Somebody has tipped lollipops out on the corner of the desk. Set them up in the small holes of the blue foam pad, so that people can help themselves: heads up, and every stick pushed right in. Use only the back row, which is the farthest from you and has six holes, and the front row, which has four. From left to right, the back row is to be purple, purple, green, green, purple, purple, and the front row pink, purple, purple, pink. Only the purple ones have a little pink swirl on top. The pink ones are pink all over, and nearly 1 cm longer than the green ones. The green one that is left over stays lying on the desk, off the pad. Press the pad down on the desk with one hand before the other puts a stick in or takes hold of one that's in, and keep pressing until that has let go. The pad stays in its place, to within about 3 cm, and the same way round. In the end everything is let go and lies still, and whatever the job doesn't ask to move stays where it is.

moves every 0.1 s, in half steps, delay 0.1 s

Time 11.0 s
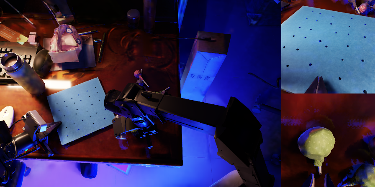C566 R510688305521598502480502598014 L435689310570538561566499425000

R498496503 L499510497
R495480504504508500500 L498510499
R490464505505514503500 L499510497
R489458507512542507500 L499510497
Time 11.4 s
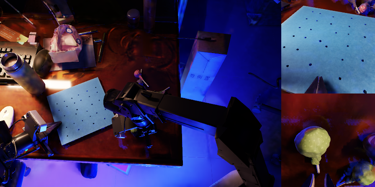C566 R509687306521598503483500599014 L435689310570538561566499425000

R492462509518570509500 L499510497
R490464513521590512500 L499510497
R488466516522598513500 L499510497
R489470519523602516500 L499510497
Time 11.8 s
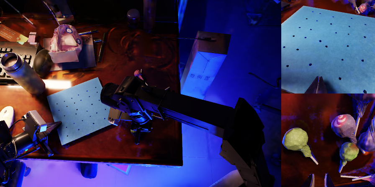C566 R507680308517598506525490596014 L435689310570538561566499425000

R487472518522604518500 L499510497
R485476521521604520500 L499510497
R484478523521604520500 L499510497
R480484525518604520500 L501510498
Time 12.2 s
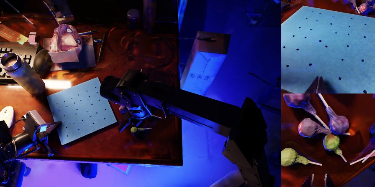C566 R505676311513599509577484562014 L435689310570538561566499425000

R477486526517604522500 L499510497
R475492530516604524500 L499510497
R476498528514604523500 L499510497
R474502528513604524500 L499510497
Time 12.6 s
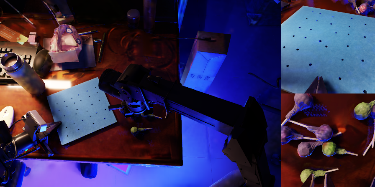C566 R502674316507599513600492502014 L435689310570538561566499425000

R474504531513604524500 L499510497
R473504533511604525500 L499510497
R473502533510604527500 L499510497
R474502531509604528500 L499510497
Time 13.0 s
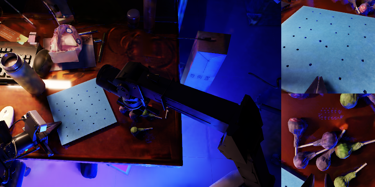C566 R498674320502599517582508443014 L435689310570538561566499425000

R474502531509602528500 L499510497
R473502533506602529500 L499510497
R475502534506602529500 L499510497
R480502530503586525500 L499510497
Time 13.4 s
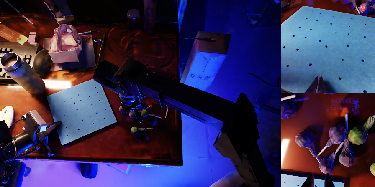C566 R493675325497598520531520407014 L435689310570538561566499425000

R483502525503572523500 L501510498
R489500514503542514500 L499510497
R495500509503520507500 L499510497
R499500506502506501500 L499510497
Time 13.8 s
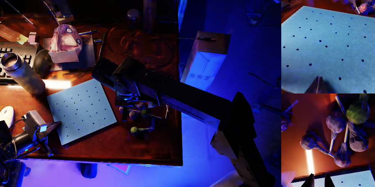C566 R491675327495597523492522403014 L435689310570538561566499425000

R500500504 L499510497
L499510497
L499510497
L499510497
L499510497
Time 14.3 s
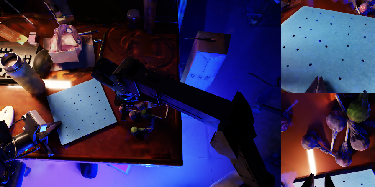C566 R490675328495597523490523403014 L435689310570538561566499425000

L499510497
L499510497
R508512498492504509500 L499510497
R517526494483510518500 L499510497
R525540489471516529500 L499510497
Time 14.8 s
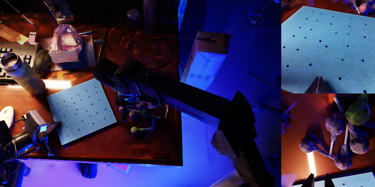C566 R492678327494598521489520403014 L435689310570538561566499425000

R523544488467518536500 L499510497
R508546491475512530500 L499510497
R496542495489506519500 L499510497
R487528495497500510500 L499510497
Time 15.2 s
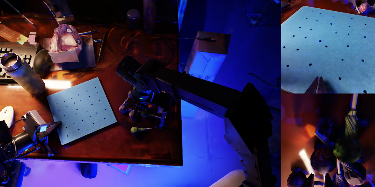C566 R498688327481598506476502403014 L435689310570538561566499425000

R489520496499500506500 L499510497
R492510498500498504485 L499510497
R495506497498498503485 L499510497
R496502495498498503495 L499510497
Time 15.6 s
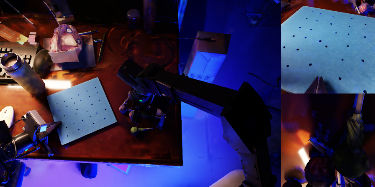C566 R497691326479597506476501403004 L435689310570538561566499425000

R496502495 L499510497
R496502495 L499510497
R496502495 L499510497
R496494495 L501510498
R498486496 L499510497
R498478496 L499510497
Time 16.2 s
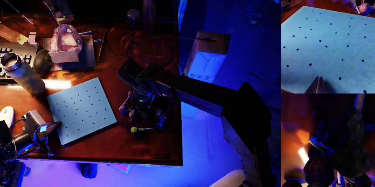C566 R497691326478597506476501403003 L435689310570538561566499425000

R499470497 L499510497
R501454498 L499510497
R505442499 L499510497
R505442499 L499510497
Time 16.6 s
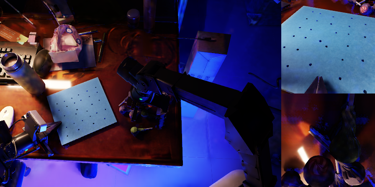C566 R497686326478597505476500403003 L435689310570538561566499425000

R507450497 L499510497
R507470497 L499510497
R505484499 L499510497
R503490499 L499510497
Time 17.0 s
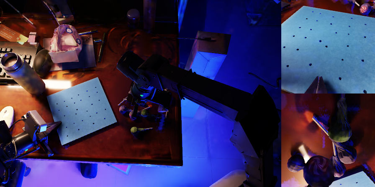C566 R497680326478597505477500403003 L435689310570538561566499425000

R500490500 L499510497
R500490500 L501510498
R500490500 L501510498
R500492500 L499510497
